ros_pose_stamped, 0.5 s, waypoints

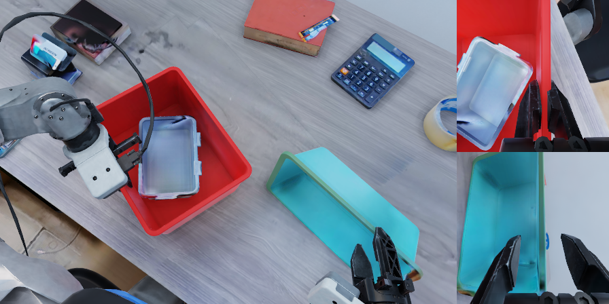R 283 -131 148, 81 47 -35, 44 -9 89, 45. L 168 214 100, -11 -48 -87, -92 38 -9, 2. Camera 112 -16 696, 30 20 -93, 56 -83 0
right_pose: {position: {x: 0.2832, y: -0.1308, z: 0.1482}, orientation: {x: 0.511, y: 0.643, z: 0.532, w: 0.206}}
right_gripper: {position: 0.0446}
left_pose: {position: {x: 0.1679, y: 0.2142, z: 0.0996}, orientation: {x: 0.530, y: -0.809, z: 0.176, w: 0.183}}
left_gripper: {position: 0.0025}

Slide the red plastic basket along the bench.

right_pose: {position: {x: 0.2835, y: -0.1316, z: 0.1485}, orientation: {x: 0.515, y: 0.639, z: 0.533, w: 0.203}}
right_gripper: {position: 0.0442}
left_pose: {position: {x: 0.1784, y: 0.2092, z: 0.0776}, orientation: {x: 0.529, y: -0.809, z: 0.185, w: 0.176}}
left_gripper: {position: 0.0000}
